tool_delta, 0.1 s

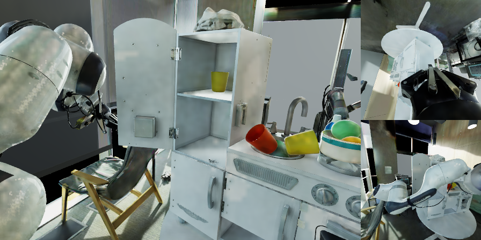R -243 303 927, 77 64 -1, 1 1 100, 1. Camera 265, 1 25 97, 100 -4 0

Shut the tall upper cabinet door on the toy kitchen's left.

R502440492496507498499
